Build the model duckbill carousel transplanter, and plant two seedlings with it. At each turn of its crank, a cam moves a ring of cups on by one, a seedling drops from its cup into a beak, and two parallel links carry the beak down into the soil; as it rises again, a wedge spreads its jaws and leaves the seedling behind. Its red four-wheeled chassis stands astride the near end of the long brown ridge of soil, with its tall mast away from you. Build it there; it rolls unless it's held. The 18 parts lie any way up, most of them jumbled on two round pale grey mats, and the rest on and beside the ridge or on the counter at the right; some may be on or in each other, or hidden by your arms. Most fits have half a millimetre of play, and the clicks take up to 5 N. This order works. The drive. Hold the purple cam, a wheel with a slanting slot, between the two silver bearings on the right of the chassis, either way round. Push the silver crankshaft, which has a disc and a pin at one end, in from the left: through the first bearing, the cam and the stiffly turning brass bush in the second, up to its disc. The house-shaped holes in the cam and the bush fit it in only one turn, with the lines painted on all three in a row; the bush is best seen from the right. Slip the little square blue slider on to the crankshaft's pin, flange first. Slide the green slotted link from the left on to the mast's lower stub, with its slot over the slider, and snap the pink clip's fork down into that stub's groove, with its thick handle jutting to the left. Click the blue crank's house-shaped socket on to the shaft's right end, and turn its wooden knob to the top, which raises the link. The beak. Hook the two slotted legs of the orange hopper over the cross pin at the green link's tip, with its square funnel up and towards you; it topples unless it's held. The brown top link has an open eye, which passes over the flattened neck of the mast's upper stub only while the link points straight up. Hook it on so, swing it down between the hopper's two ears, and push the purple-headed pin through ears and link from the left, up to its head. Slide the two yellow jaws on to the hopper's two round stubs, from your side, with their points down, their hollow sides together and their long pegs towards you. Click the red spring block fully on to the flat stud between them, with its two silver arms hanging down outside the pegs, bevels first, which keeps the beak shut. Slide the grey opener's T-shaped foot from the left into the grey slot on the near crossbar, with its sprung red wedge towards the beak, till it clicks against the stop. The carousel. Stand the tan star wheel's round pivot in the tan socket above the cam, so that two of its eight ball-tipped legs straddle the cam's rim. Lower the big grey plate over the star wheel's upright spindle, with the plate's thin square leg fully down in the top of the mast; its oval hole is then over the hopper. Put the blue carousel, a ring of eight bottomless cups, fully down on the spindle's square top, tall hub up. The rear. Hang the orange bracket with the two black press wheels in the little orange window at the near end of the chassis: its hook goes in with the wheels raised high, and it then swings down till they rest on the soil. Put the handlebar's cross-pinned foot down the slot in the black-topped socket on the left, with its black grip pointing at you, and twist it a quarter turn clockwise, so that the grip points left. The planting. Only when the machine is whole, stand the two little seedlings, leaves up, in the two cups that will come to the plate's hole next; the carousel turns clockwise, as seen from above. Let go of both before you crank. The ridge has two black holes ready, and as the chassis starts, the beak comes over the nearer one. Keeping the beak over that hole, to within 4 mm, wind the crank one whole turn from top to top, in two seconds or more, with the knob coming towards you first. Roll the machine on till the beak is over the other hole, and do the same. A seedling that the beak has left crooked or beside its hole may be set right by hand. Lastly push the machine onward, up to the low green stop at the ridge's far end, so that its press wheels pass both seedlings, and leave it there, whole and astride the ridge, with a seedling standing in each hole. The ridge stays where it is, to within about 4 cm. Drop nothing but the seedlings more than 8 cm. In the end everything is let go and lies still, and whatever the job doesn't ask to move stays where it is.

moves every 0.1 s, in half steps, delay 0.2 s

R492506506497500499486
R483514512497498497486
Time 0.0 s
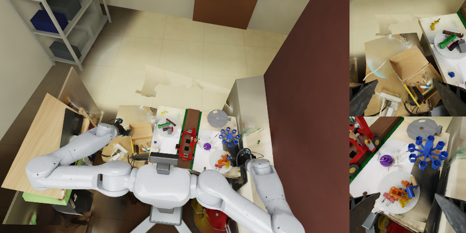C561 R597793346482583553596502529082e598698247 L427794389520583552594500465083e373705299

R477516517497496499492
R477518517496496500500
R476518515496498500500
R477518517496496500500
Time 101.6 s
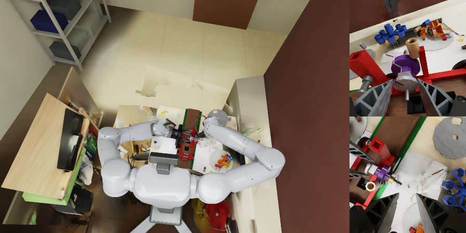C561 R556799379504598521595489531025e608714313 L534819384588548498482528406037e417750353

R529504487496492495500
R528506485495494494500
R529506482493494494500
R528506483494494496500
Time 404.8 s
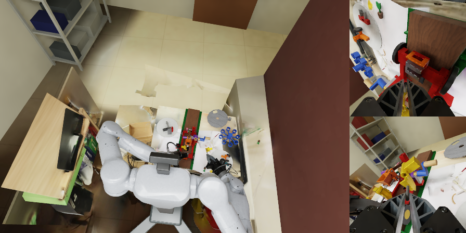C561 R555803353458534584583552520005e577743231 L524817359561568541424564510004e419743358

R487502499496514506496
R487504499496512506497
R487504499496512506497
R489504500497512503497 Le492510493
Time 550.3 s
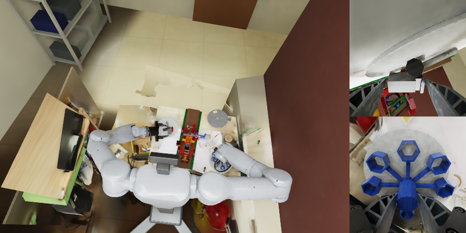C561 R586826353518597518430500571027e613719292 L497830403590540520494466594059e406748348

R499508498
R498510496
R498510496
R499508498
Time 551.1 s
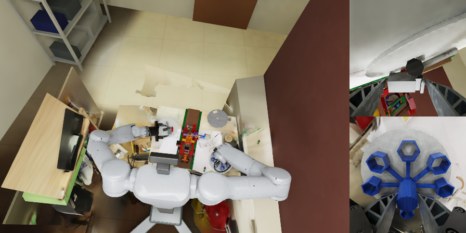C561 R586828353518597518429500571027e612719293 L497830403590540520494466594059e406748348

R498508496
R498506496 L500500500500502500460
R499504498 L500500500500502500460
L500500500500500500460
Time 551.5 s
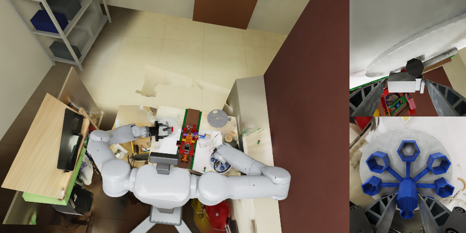C561 R586829353518597518430500571027e612720294 L497830403590540520494466594059e406748348

L500500500500500500460
L500500500500500500460
hold
hold
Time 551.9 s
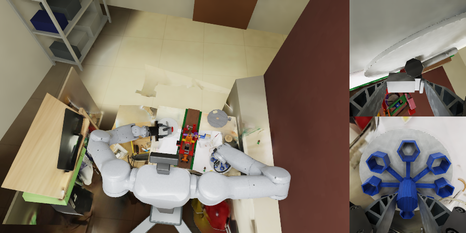C561 R586830353518597518429500571027e612720294 L497830403590540519495466594052e406748348

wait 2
R499500498502498499514 L500488500
R499500498502500499513 L500476500
R499500498500500500511 L498468501499498498490
L499466503
L499468503
L500466504492496493490
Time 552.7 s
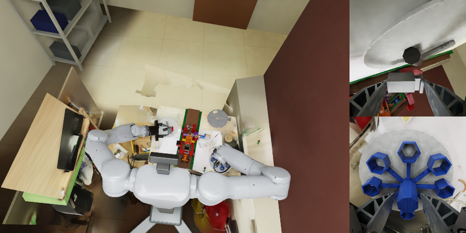C561 R586830353519596519429500571038e612720294 L497827403590540519494467594052e404746348

L499466503484490489490
L499468503484488488490
L500476500490492492490
R496472495 L498474501484490488490
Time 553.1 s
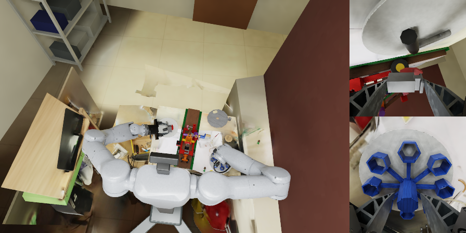C561 R586830353519596519429500570038e612720294 L497820403591537521488475596052e401744346

R491446491498502501500 L500466500475484483490
R487448499502504505500 L498474501481488487490
R484464507504504509500 L501486497490494492490
R485474505502504510500 L500490500490494493490
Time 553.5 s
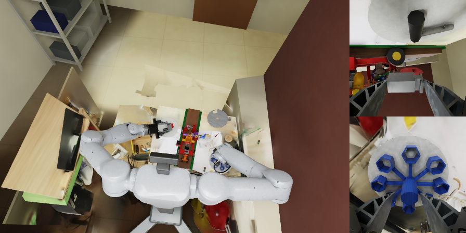C561 R585824351518597518429500571038e613719290 L498814404592531524478490597052e398743344

R485474507502502510500 L499490498490494493490
R485472507501502508500 L500490500490494493490
R485472507503504507500 L500490500490494493490
R491484504502502505500 L500492500496496495490
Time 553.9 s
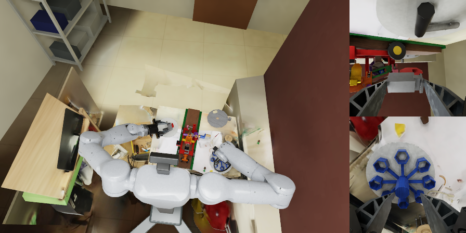C561 R581818352512598518431495572038e613718285 L498812403592528526473498596052e397743343

R489486505501502508500 L499494498494496496490
R482482508503504512500 L501492497490494493490
R479478512504504514500 L503490497490492492490
R478478510505504515500 L503492497490492492490
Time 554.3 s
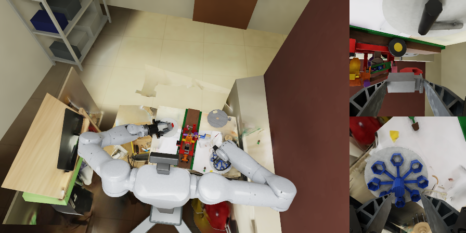C561 R578815353507598519432490573038e613718283 L498811403592526528470505595052e396743343

R480478513505506515500 L501492497490492492490
R488486508502504510500 L500494500493496494490
R489486509504502509500 L501494497491496495490
R482482508503504512500 L504492498490494493490
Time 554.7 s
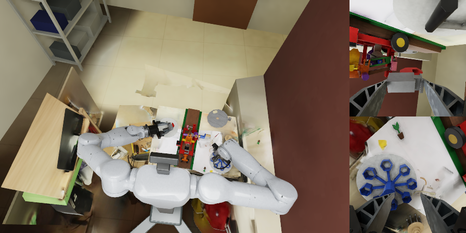C561 R574811354497598521436482575038e612718280 L499809403592523531466514593052e396744341

R479478512502504514500 L505492496490492493490
R477478512504504514500 L505492496490492493490
R482478513504504514500 L506490493488494492490
R488486508502504510500 L503494497493496494490
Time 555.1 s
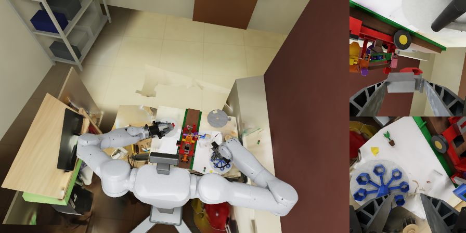C561 R570808355490597522439477576038e612718278 L499808402592522533463521591052e395744341

R489486509504504509500 L505492496493494494490
R483482510503504512500 L507490492490492493490
R479478512504504514500 L510488489490494492490
R479478512505504515500 L508488490490494492490
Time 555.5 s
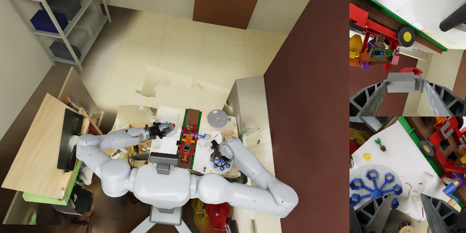C561 R567805357482595524444470577038e612718276 L501807401591519536460529587052e395744340

R480478509503504516500 L508488490488492492490
R488486508501504508500 L506492493491496495490
R474472516506506517500 L521478479487492490490
R452456519508510532500 L537464466477484484490
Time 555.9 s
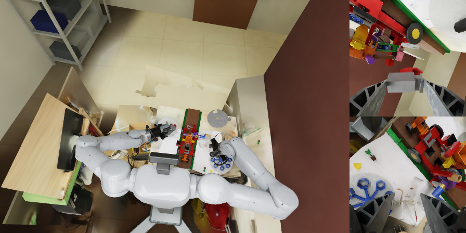C561 R562801358473593526449463578038e612719275 L503804399591517538458539582052e394745338

R466464517506508524500 L539468460480490485490
R484480509503504512500 L524478472490494492490
R486484508502502510500 L517484484493494494490
R486484508502502510500 L520484480493496494490
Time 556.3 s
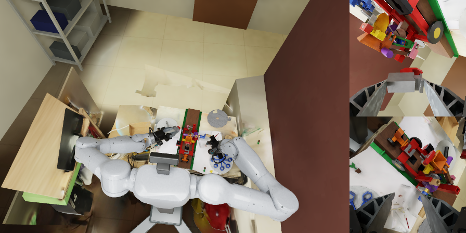C561 R555795361461587531460454579038e611719273 L509799393589515543456552573052e393745337

R486484508502504510500 L519486483493496494490
R488484508502504510500 L522484481493496494490
R488486508502502510500 L522484481493496494490
R488486508502502510500 L520484482493496494490
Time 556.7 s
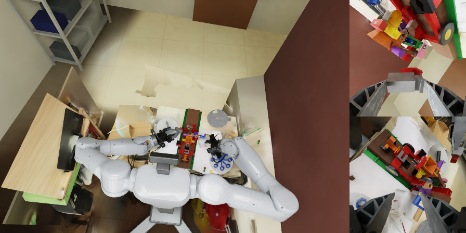C561 R552792362455583532464450579038e611719272 L512797390588514546455557569052e393746337

R491488509501504508500 L519486483493496494490
R488488508501504508500 L520486480496496495490
R488486508502504510500 L521486479496498495490
R488486508502504510500 L523486479494498496490
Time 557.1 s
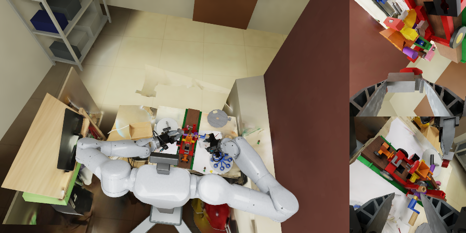C561 R550790363450580534469447579038e611719272 L515794387587514548455561565052e394747337

R487486506502502510500 L521488479494496496490
R485486507502502510500 L523486479495498494490
R487488506502504510500 L523488479495498494490
R487488506501502508500 L521488479494496496490
